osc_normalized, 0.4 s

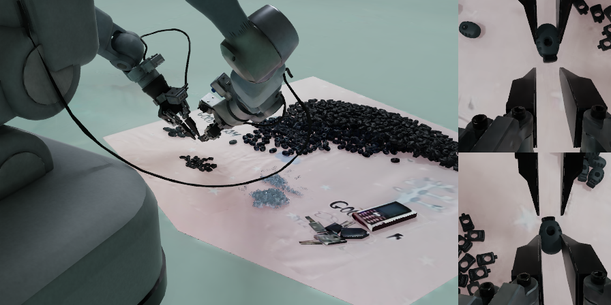R 504 -6 46, 24 68 -69, 96 -7 27, 14. L 508 27 45, 15 -62 -77, -96 10 -27, 16. Camera -604 -742 711, 76 45 -47, 51 -86 -1

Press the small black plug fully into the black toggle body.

[0.007, -0.010, 0.001, -0.011, 0.001, -0.006, 1.00, 0.003, -0.003, -0.003, 0.000, 0.000, 0.000, 0.69]
